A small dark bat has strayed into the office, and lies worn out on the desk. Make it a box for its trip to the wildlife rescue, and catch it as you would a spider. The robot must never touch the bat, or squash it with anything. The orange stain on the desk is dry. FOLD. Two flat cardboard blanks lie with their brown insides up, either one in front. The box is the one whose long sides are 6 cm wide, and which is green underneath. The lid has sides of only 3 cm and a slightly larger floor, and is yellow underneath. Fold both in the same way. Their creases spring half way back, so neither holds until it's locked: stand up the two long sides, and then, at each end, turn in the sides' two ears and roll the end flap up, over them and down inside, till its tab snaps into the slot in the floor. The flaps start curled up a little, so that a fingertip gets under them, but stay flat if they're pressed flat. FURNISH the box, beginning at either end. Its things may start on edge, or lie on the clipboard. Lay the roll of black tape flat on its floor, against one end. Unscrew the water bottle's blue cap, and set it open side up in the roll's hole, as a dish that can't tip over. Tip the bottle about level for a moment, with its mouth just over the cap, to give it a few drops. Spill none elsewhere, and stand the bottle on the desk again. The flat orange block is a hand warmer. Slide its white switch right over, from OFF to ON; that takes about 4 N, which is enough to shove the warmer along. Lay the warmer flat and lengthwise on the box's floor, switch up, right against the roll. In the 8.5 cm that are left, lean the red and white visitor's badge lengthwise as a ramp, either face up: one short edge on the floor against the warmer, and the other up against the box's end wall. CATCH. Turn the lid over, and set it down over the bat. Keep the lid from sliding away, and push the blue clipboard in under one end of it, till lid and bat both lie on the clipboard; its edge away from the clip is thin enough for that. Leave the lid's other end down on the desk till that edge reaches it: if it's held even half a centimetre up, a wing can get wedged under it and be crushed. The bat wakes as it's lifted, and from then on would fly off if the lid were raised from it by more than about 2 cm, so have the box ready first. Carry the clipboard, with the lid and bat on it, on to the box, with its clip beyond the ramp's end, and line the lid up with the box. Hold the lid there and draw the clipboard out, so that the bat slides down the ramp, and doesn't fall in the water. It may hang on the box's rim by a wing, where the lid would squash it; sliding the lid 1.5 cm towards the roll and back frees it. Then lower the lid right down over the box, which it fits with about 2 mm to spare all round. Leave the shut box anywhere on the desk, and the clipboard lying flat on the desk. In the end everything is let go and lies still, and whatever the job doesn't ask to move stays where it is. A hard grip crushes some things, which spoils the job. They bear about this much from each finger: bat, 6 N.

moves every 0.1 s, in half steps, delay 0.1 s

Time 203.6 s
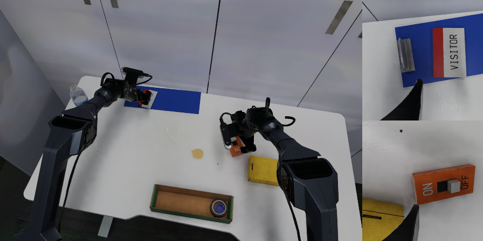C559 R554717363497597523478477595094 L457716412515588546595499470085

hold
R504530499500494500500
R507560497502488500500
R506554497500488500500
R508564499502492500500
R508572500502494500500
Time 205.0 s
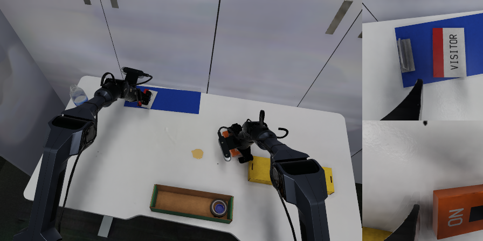C559 R554735361495598521471479593091 L457716412515588546595499470085

R503502507504500499490
R505502505504500499490
R505504503502500500490
R504504501502500500490
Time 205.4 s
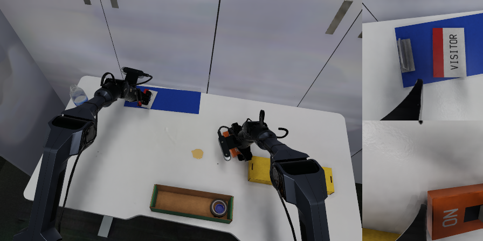C559 R554735362495597522471477593076 L457716412515588546595499470085

R504504499500500500490
R504504499500500500490
R502504498500500500490
R502504498500500500490
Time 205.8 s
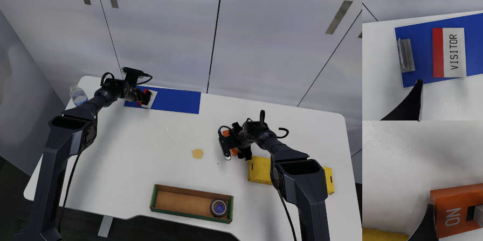C559 R555735363495597523471476593064 L457716412515588546595499470085

R501504496498500500490
R499504496498500500490
R499502496498500500490
R499502496498500500495
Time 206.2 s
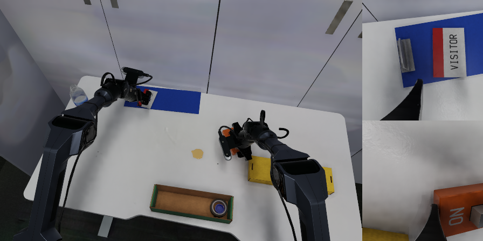C559 R555735363495597523471476593057 L457716412515588546595499470085

R500502498498500500495
R499462496498500500495
R499422496498500500505
R492410489496516503500
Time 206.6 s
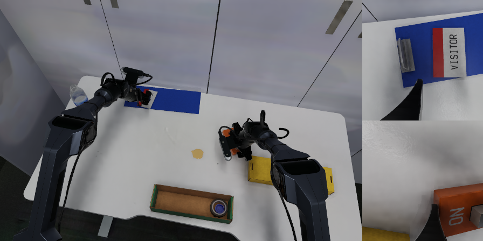C559 R555734362495597522471477593057 L457716412515588546595499470085

R482406493499530506500
R474416493500542508500
R469424486498546509500
R464430482496546509500
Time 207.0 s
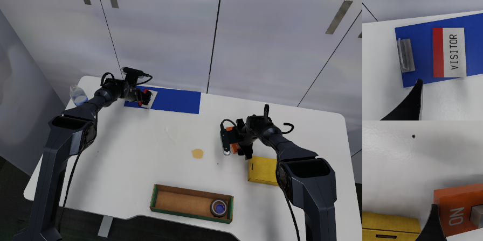C559 R553724359495598519488480597057 L457716412515588546595499470085

R466432480496546509500
R463438476495546507500
R461442475495546505500
R458450471493546505500
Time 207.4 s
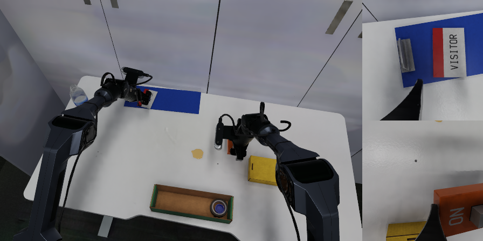C559 R548717353496599515516486598057 L457716412515588546595499470085

R458454469493546505500
R455460466493546503500
R453464464492546501500
R450468461492546500500
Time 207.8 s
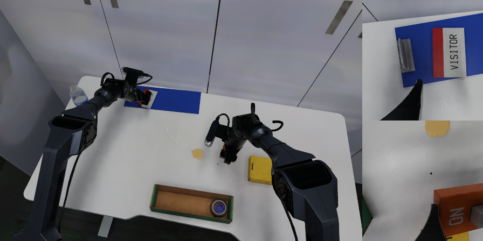C559 R541713347497600509541493591057 L457716412515588546595499470085

R450470461494546499500
R449472459493546497500
R449474459493548495500
R449474457495548495500
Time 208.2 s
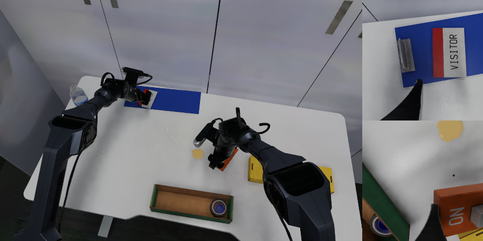C559 R532713339500600502564498577057 L457716412515588546595499470085

R449474455497548493500
R449476455499546492500
R447476455498546490500
R447476455500548490500
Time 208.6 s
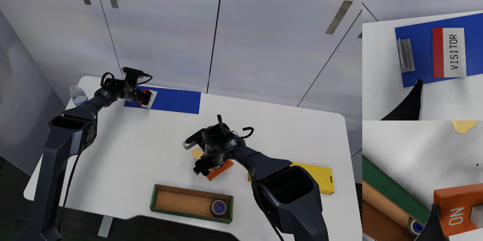C559 R524712330504600497582498557057 L457716412515588545595499470085

R448476453500548490500
R449478455504548489500
R449480455504546487500
R449484455506546487500
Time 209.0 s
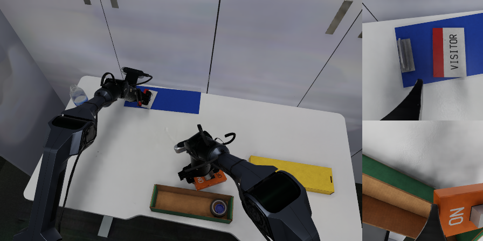C559 R515712321509599494594493533057 L457716412515588545595499470085

R449488455507546484500
R464488472506532489500
R469490477508528490500
R472492479508526490500
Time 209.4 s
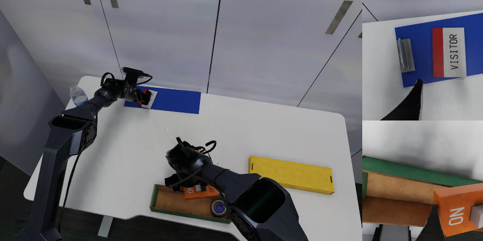C559 R507712314515599492598486511057 L457716412515588545595499470085

R470494479508528490500
R477490486507518493500
R480490490507516493500
R482490493507514495500
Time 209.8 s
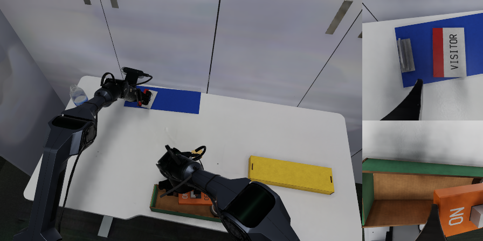C559 R503714310518598492598482498057 L457716412515588545595499470085

R484490493507514495500
R484490493507512495500
R485488495507510495500
R485488495507510495500
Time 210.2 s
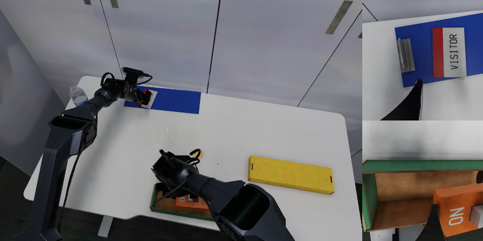C559 R501715308520598492597479490057 L457716412515588545595499470085

R485488495507510495500
R487488498507508495500
R492486501505504495500
R495484505
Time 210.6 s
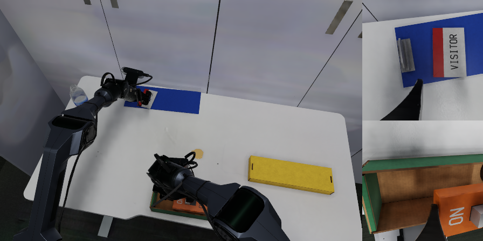C559 R499716307521597492596478485057 L457716412515588545595499470085

R497482505
R497482505
R497484505
R497484505
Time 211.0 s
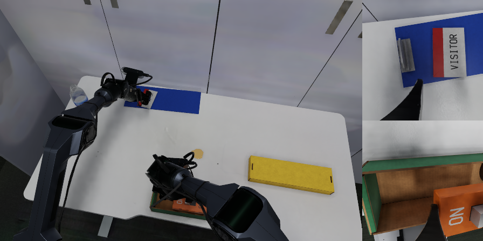C559 R499716307523597493596476484057 L457716412515588545595499470085

R497488505
R497490505
R496492503
R498496502
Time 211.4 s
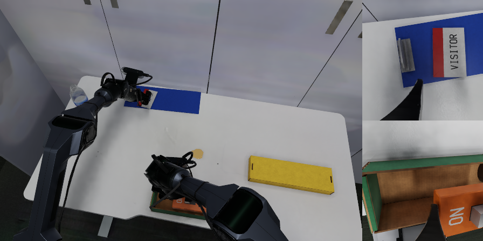C559 R499715307523597494596476484057 L457716412515588545595499470085

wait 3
R501506506
R503512514
R502532512 L505526507
R505556507 L512552512
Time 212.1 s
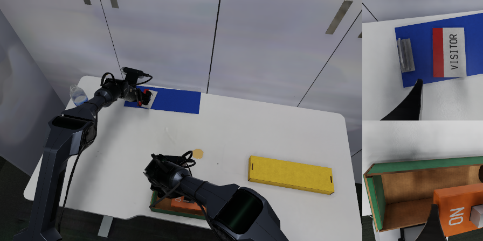C559 R498714308522597495596477484057 L457717412515588545595499470085

R507572503 L517572517
R503578506 L522578518502502500500
R500576508 L521574525
R500574508 L520570529
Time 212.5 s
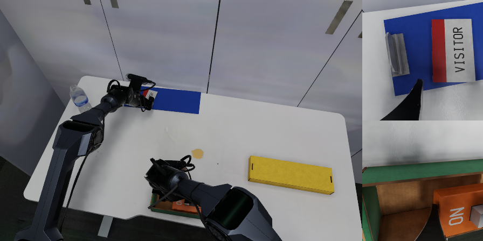C559 R499724307524597494596475485057 L459729414515588545595500469085

R501558508 L512548520
R503544507 L505528507
R509528506 L503514504
R513522506 L503506504
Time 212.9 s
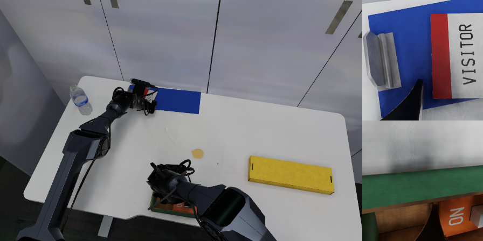C559 R499731308524597494596475485057 L461738416515588546595500468085

R519518503 L502504502500500498495
R524516499 L502504500498500498495
R524512499 L502504500498500500490
R522508500 L502504498498500498490
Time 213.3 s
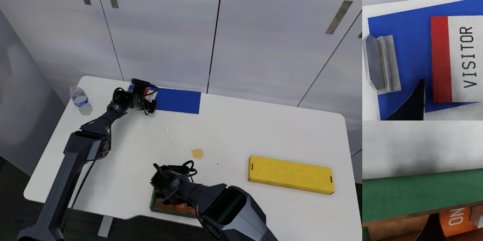C559 R501733307524597494596475485057 L461738417515587546595500468079

R515506501 L502504498498500498490
R509506502 L500504498498500500490
R505504503501502504515 L500474498498500500490
R503504504500502502515 L499444496498500500490
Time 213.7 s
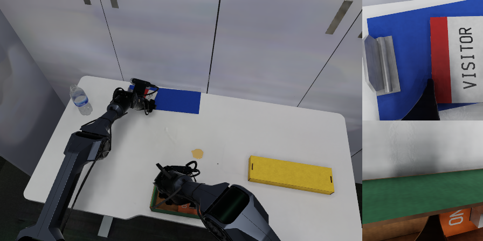C559 R503733307524597494596476485060 L461738417516587546595500468063

R503506504500502502509 L499438496498500500490
R502506500 L506422487498504502490
R500506498 L511418471495510507495
R502506498 L514416457492516512495
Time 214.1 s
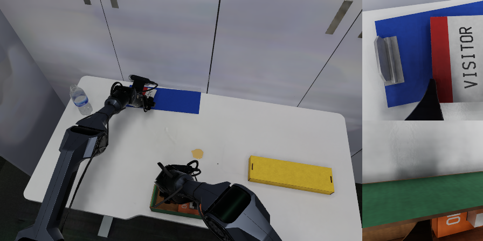C559 R503733308523597494596477484071 L461730414515589543595500468061

R502504498 L514434467496514509495
R502468498 L517428448492520514505
R501434496 L518416425489526518500
R501416496 L520424413487528519500
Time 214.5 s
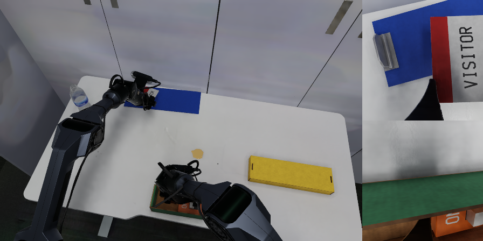C559 R503732308522597495596477484071 L463720406513592536591503459061

R503416495 L523436416489528518500
R505424493 L519454419489526516500
R506450491 L512472443492518512500
R528464495491490498500 L511480441490518512500
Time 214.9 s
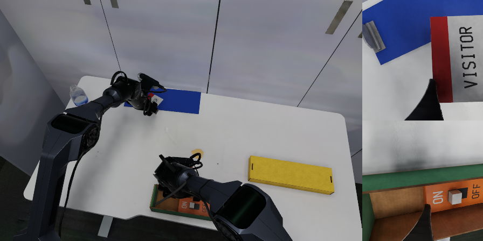C559 R503719309521598496596478483071 L467711393509596527584507446061

R549472501488480500500 L512482433488520512500
R560472505486474501500 L514482422487524515500
R565474510484472503500 L517482417487526515500
R565476512485468507500 L518484415487528517500
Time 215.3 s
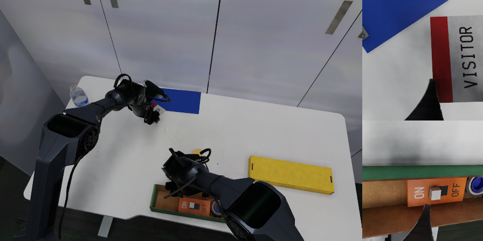C559 R510714310522597492597478493071 L469710382506598519577508437061

R561478511487470507500 L515484420489526516500
R564482514487468509500 L515486418489528516500
R568486516488468510500 L515486416488530514500
R564488514490470510500 L512486422488528514500
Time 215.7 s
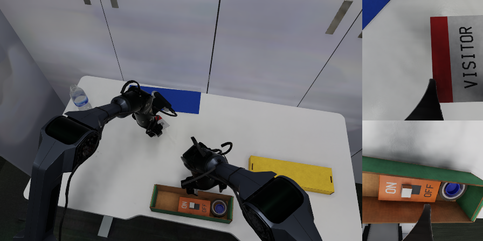C559 R522711311520597488598481511071 L472709368500599511566508425061

R568492518490470510500 L512486424488528514500
R571494519490468512500 L512486422488528514500
R568494518490470512500 L510486425490528514500
R573496519492470512500 L510488425492530514500
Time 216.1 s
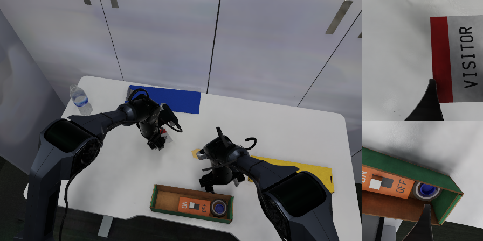C559 R535710314518597484595487528071 L476707355494600504553507415061

R575496518492470514500 L511488427492530514500
R573496519494470513500 L511488429492530514500
R575496520497468515529 L509488429492530514500
R575496520499468515529 L507488431492530514500
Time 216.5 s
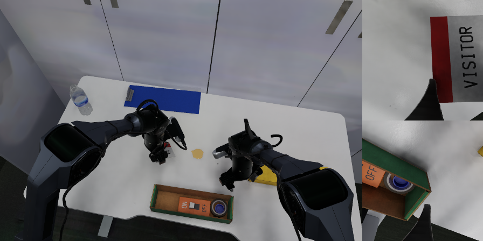C559 R549709317514597481590495542078 L478707343487599501538506408061

R575496520499468515515 L507488431492530514500
R575498522501468514500 L506488434492530514500
R577498522503466514500 L505490432493532516500
R575496522504468511500 L506490436494530513500
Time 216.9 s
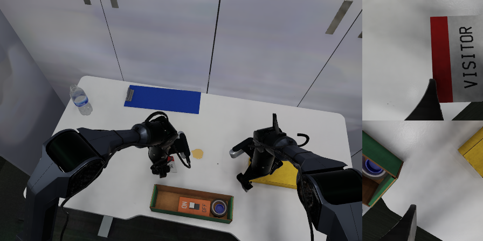C559 R563709319509598482582503557099 L481706332481598499522503402061

R575496522506468511500 L506490436494532513500
R576496524508466511500 L504488436494532513500
R572494525508468511500 L503488438496532513500
R573496529510466508500 L503490438497532515500
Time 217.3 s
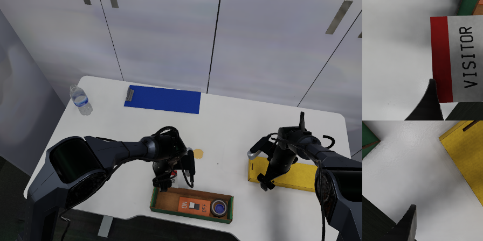C559 R577710322506599485571507570099 L483705321474597500504501400061

R575500531510464508500 L504490436497534515500
R566504526509468506500 L501490443496532513500
R568512524509466504500 L497490464498520509500
R570518525509462504500 L493492485499510506500
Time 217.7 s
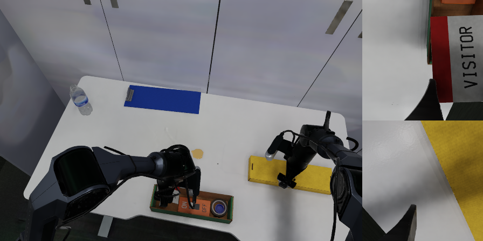C559 R590710325504599490557506582099 L485705312469595503487498401061

R557518524507468505500 L491492498
R555524522507468503500 L490492500
R551526521505468503500 L492494500
R548528519505470503500 L494494499
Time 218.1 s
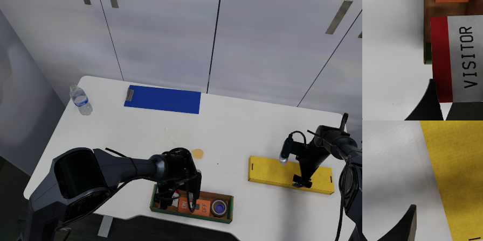C559 R601713327503600493542505591099 L485704311467594503485498401061

R532518516505478503500 L494494499
R525516514504482501500 L496496499
R521514514504484501500 L496498499
R523516514504484501500
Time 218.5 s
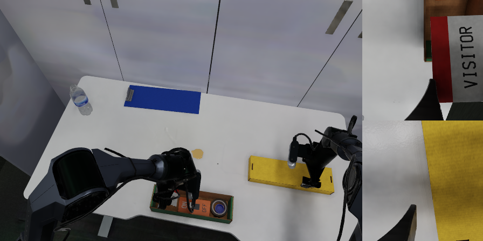C559 R607717329503600495530504595099 L485704311467594503484498401061

R521514514504486501500
R517512513504488501500
R514510512504490501500
R514510512504490501500
